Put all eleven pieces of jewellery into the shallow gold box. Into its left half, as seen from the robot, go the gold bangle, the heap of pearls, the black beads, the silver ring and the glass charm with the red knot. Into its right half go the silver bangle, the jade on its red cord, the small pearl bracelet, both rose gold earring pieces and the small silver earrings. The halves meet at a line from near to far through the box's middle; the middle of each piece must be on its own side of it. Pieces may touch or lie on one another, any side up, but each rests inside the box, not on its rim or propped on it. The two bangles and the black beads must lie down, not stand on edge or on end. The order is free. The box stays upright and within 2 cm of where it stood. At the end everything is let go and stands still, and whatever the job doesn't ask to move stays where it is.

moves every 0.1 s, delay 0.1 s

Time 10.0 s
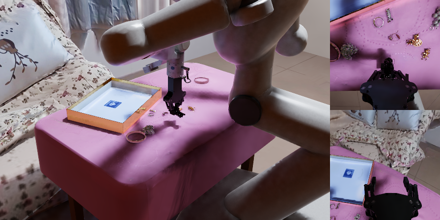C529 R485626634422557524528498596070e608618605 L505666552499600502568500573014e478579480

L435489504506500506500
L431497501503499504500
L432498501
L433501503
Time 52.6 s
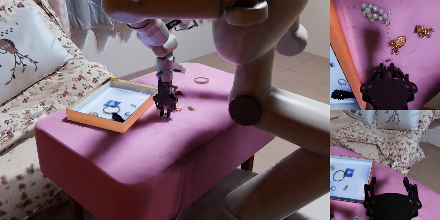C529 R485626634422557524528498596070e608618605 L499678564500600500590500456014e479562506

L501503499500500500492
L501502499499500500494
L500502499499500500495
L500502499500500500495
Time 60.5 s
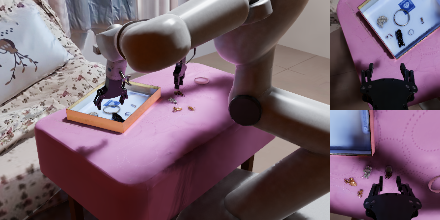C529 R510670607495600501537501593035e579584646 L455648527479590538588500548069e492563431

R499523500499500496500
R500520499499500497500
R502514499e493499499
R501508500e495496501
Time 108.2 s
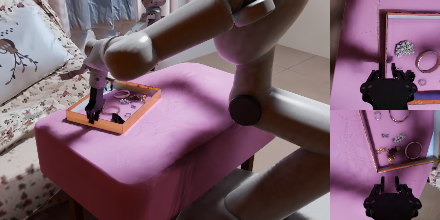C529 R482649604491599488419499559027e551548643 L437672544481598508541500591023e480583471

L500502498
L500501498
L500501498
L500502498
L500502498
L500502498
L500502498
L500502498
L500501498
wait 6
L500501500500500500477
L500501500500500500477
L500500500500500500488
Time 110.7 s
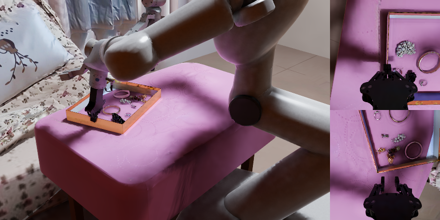C529 R482649604491599488419499559027e551548643 L437672544482598508541500591002e480582470

L499495501
L499495501
L499496502
L498496502
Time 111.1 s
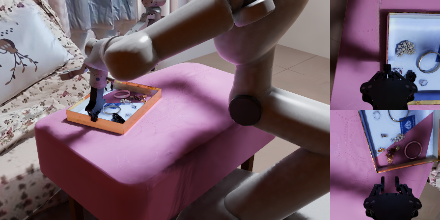C529 R482649604491599488419499559027e551548643 L438672543482598508541501591002e480582470

L498497502
L498497502
L498497503
L498497503
L499496503
L499496503
L499497503
L499497503
L499497503
L499497503
L499497503
L499499503501500500504
L499501502
L500502501
L500503500
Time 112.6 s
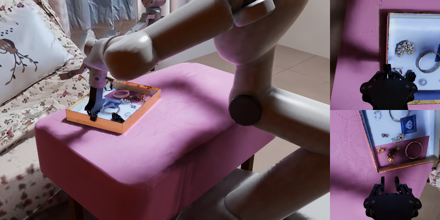C529 R482649604491599488419499559027e551548643 L437671544482598508540500591003e480582470

L500503500499500500522
L501502500499500500522
L502502500500500500516
L501502499
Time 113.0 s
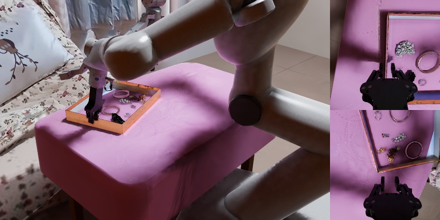C529 R482649604491599488419499559027e551548643 L437672545481598509541500591023e480582470

L500502498
L500502497
L500502497
L501493497
L502484497
L504472496500500502500
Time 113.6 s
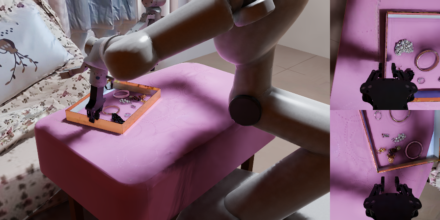C529 R482649604491599488419499559027e551548643 L438670544482598509540499592024e480582469

L506464495501500503500
L513462492502500505500
L520462488503500507500e506493467
L526471486503500507500e508495468
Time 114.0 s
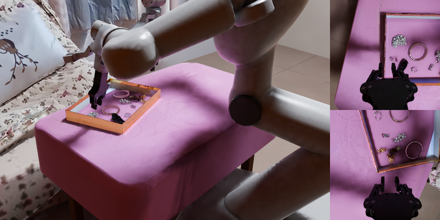C529 R482649604491599488419499559027e551548643 L443652542475596512541500591024e480577460

L527480485502500505500
L517492490
L505500495
L501503497
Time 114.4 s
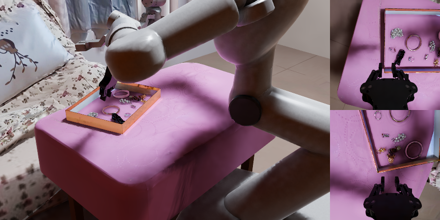C529 R482649604491599488419499559027e551548643 L450647539470594514541499591024e482576452

L501503497
L501503498
L501503498
L501503498
L501503498
L501502498
L500502498
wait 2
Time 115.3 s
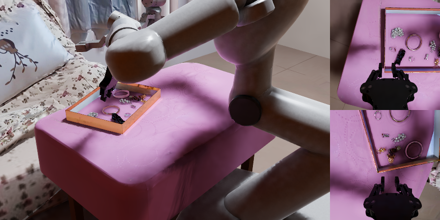C529 R482649604491599488419499559027e551548643 L450647539470595514541500591024e483576452

hold
hold
hold
hold
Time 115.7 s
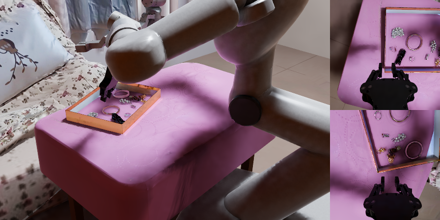C529 R482649604491599488419499559027e551548643 L450647538471595513541500591024e483576452

hold
hold
hold
hold
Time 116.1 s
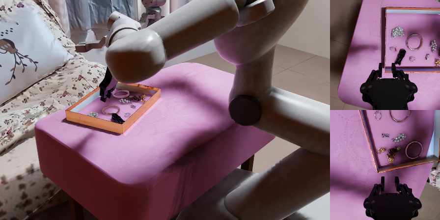C529 R482649604491599488419499559027e551548643 L450647538471595513541500591024e483576452

hold
hold
hold
hold
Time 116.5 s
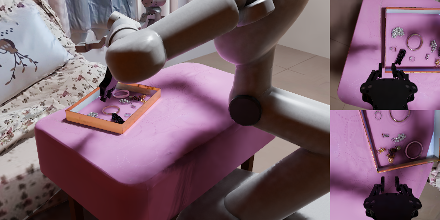C529 R482649604491599488419499559027e551548643 L450647538471595513541500591024e483576452

done
